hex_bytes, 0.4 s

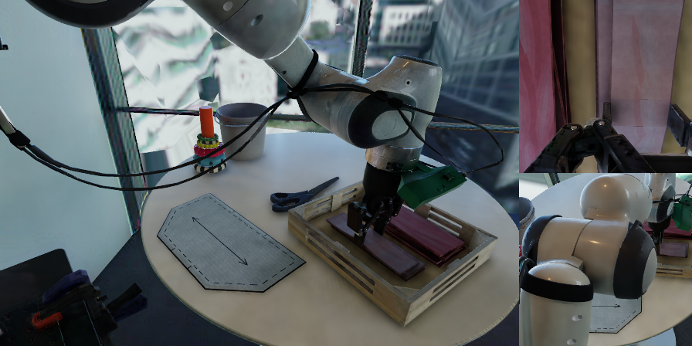R 223 427 519, -5 100 1, -84 -4 -54, 55. Camera 463, 0 47 88, 100 1 0

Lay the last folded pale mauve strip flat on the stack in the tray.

7FC80A7FE7F87FB7EE8FB
